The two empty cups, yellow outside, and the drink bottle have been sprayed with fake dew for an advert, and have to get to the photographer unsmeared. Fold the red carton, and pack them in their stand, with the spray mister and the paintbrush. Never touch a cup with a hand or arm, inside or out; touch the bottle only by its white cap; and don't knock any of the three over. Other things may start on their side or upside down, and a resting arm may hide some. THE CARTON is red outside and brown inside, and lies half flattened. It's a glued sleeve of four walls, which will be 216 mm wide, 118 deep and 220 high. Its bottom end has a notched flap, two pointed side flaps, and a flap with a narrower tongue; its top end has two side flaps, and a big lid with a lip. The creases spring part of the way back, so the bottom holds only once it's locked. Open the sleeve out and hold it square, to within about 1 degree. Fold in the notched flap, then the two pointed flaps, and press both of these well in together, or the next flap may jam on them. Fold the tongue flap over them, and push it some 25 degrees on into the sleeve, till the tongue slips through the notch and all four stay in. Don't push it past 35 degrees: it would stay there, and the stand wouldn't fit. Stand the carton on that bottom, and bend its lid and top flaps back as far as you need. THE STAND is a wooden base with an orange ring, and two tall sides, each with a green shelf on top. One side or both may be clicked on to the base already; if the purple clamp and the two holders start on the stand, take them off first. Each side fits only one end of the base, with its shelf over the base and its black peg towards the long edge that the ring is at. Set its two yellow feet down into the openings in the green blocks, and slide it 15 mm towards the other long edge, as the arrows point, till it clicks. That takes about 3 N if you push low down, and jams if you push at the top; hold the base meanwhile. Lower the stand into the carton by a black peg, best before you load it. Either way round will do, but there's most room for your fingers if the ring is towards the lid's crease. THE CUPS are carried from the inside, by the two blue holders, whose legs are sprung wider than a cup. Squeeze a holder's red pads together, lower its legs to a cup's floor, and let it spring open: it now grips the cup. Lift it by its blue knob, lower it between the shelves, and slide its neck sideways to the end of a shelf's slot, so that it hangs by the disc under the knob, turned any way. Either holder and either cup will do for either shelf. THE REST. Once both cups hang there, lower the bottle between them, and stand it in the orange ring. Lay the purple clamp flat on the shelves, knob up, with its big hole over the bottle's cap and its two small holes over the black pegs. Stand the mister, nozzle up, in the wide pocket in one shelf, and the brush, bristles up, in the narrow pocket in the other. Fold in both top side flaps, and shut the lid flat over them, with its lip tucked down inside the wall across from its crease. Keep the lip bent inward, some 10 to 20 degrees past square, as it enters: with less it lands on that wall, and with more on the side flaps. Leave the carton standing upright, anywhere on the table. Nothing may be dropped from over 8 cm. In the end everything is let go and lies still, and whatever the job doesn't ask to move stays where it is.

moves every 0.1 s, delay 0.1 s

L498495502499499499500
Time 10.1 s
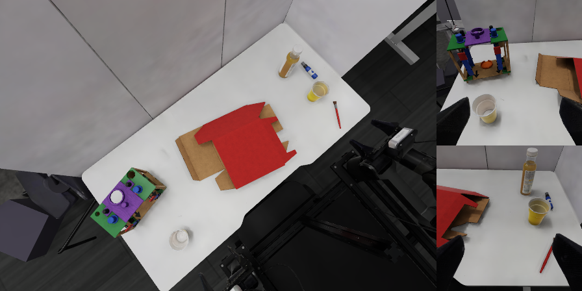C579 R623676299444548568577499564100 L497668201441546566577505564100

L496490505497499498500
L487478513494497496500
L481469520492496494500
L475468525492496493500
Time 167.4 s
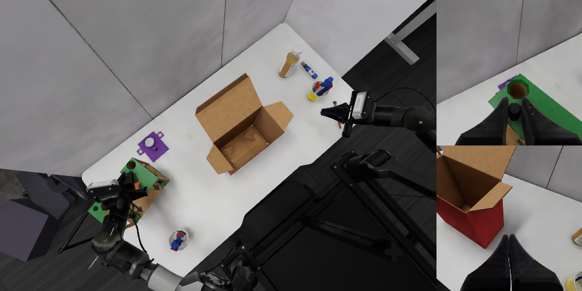C579 R584663311420554526532501595000 L431668265491562578599498513014

R481490489501490503500 L520460510
R485493492501493502500 L521460509501499501490
R488494493500494502500 L522459509
R488495492500494502500 L525454511501497501490
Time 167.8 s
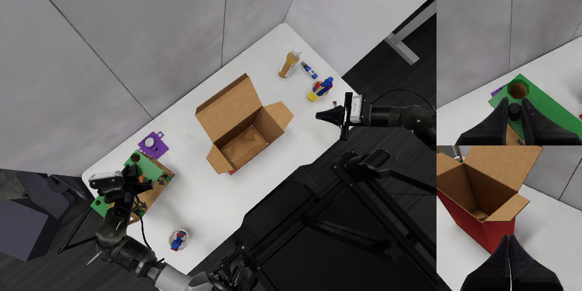C579 R578661308416551519522500598000 L437659270492562578599497513014

R490496495500496502500 L521461507
R493497497500497501500 L521460506502498502490
R496498500 L522459506502498502490
R497499500 L525454508502497502490
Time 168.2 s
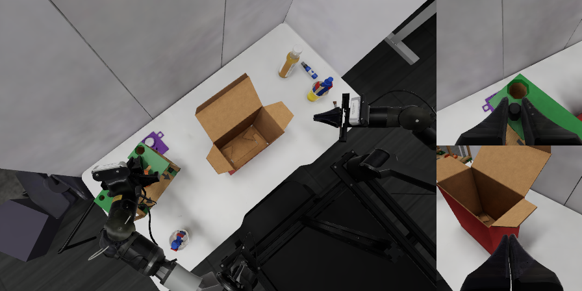C579 R576660306415549516518500598000 L444650274491562578599497514014

R497499500 L520460505502497502490
R497499500 L521459504503497503490
R498499500 L522457503503497504490
L525452504504497505490
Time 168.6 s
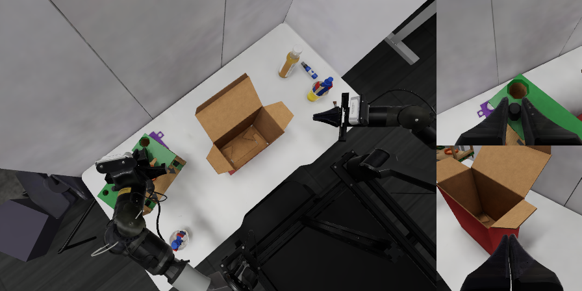C579 R576659306414549516518500598000 L450641278489561578599497516014

L519459501504497504490
L519458500505497504490
L520457500506497505490
L524452501507497505490
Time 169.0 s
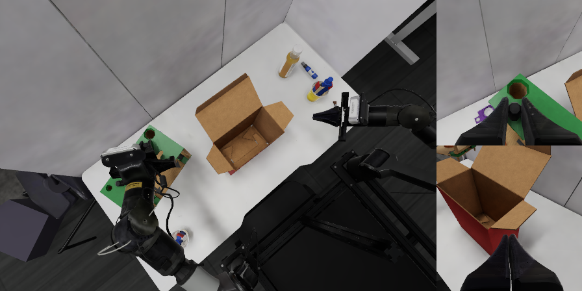C579 R576659306414549516518500598000 L457631281487559580598499517014

L519459498506497505490
L520458497507497505490
L522456497507497505490
L526451498508497505490
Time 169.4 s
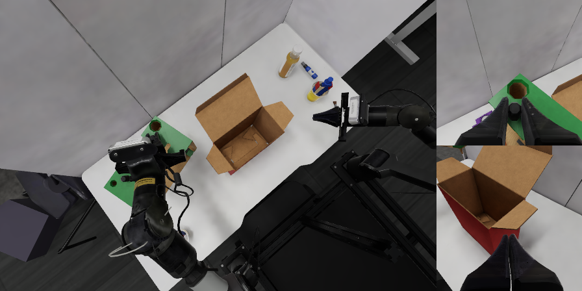C579 R576659306414549515517500598000 L463622284484555582598501518014

L520458495507498505490
L522461495508498504490
L525462496508498504490
L531457497509499504490
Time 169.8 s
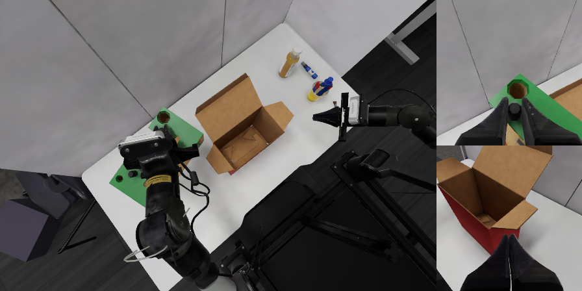C579 R576659306414549515517500598000 L471613286483550585598502518014

L535456497510500504490
L537460498510500503490
L533467498509500502490
L533473500507501501490
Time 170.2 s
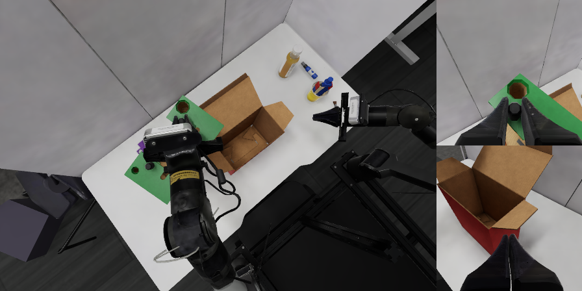C579 R576659306414549515517500598000 L483605289485545588599503515014

L535477502507502500490
L533479502506502500490
L533487504504502499490
L533492506503502500490
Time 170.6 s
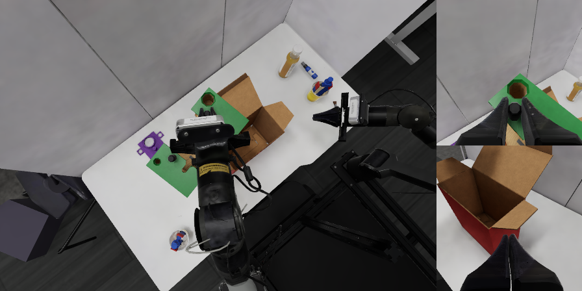C579 R576659306414549515517500598000 L497603292491544589600501509014

L534497508502503499490
L520496505
L518499506502501500490
L522502508501502500490
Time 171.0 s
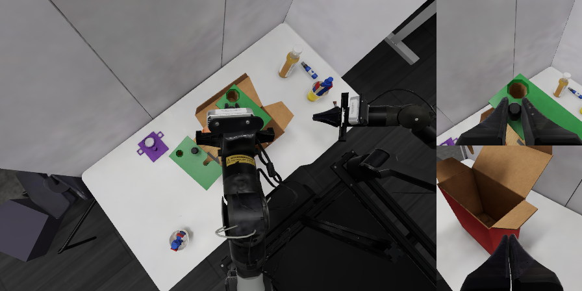C579 R576659306414549515517500598000 L509606295498546589600500503014

L529505510500503500490
L519500507
L519502508501502501490
L520504509500503501490
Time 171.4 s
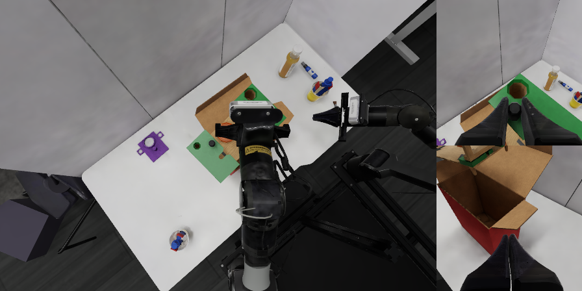C579 R576659306414549515517500598000 L518611298503550587600499497014

L525507511499504501490
L518503508
L514501507501501500490
L510499506501500501490
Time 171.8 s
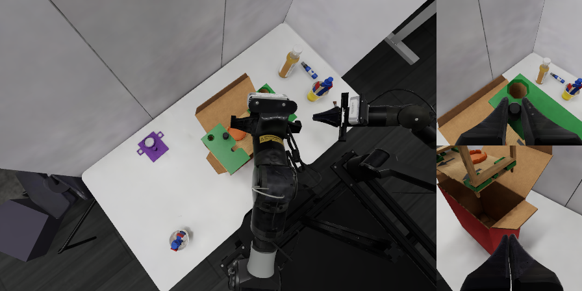C579 R576659306414549515517500598000 L528618302508555583600499490014

L509499507501501501490
L508498506
L506496504501500501490
L504492502
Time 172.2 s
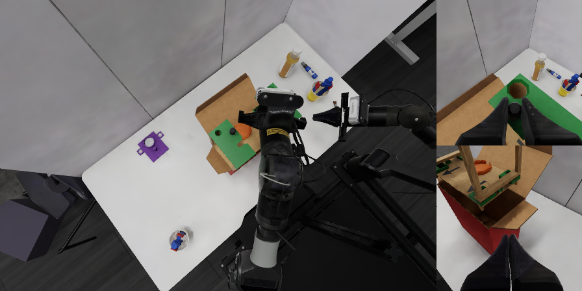C579 R576659306414549515517500598000 L532622305511558581599499487014

L501491501502499500490
L499491500
L498491500503499500490
L499491501
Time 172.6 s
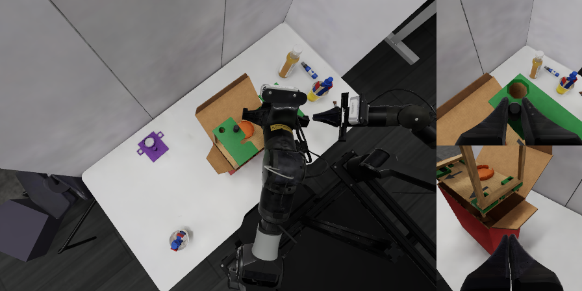C579 R576659306414549515517500598000 L535625307512559580599499486014

L500492502502499501490
L499490501
L498488499503499500490
L495486496504498500490
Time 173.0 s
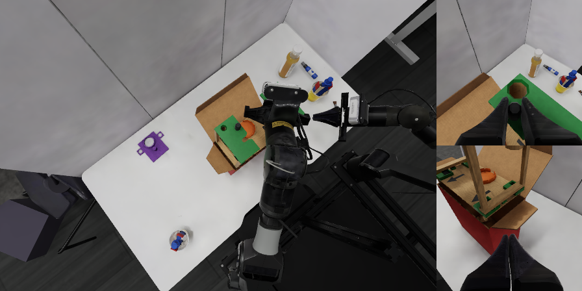C579 R576659306414549515517500598000 L537626308513560579599499485014

L495484496504498500490
L495484496504498500490
L495484496504498500490
L495487496504498500490
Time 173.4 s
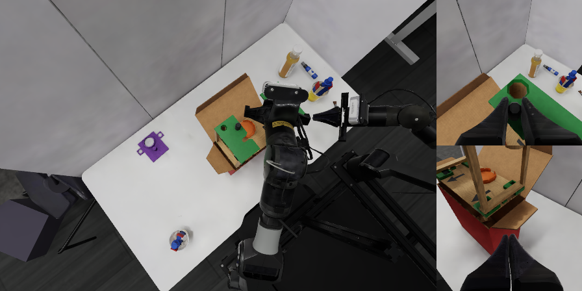C579 R576659306414549515517500598000 L537626308513560579599499485014

L496490496503499500490
L497493498
L498496500
L498499501
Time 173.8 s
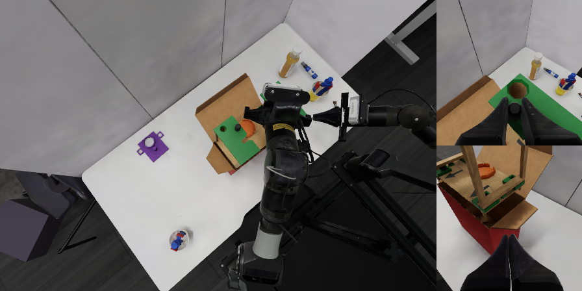C579 R576659306414549515517500598000 L536623307512559580599500485014

hold
hold
hold
hold
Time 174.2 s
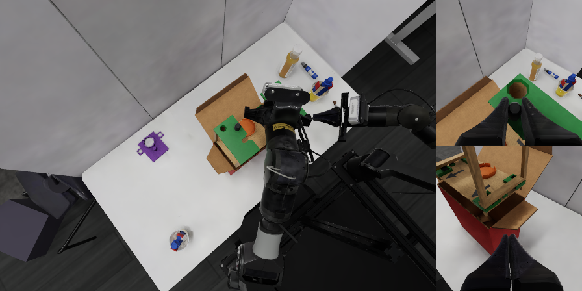C579 R576659306414549515517500598000 L536623307512558581599500485014

L500502501499499500490
L501504501498499501490
L501509502
L502515504496500502490
L503518504496500501490
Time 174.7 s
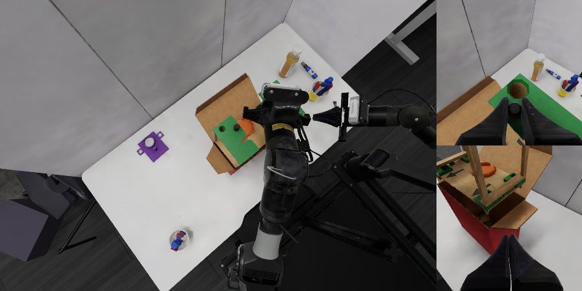C579 R576659306414549515517500598000 L535623308511558581599500487014

L504516504497500501490
L504516504497500501490
L504511503
L504508502
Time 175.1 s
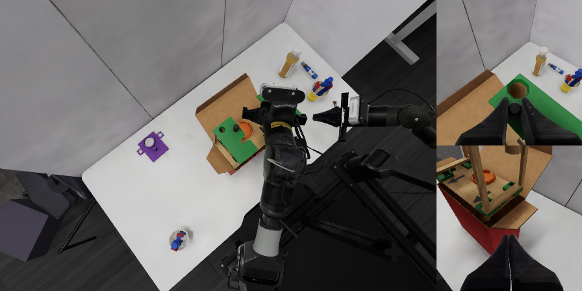C579 R576659306414549515517500598000 L535629309509561578599501488014

L504507501499501500490
L503506501
L503505501
L503503501
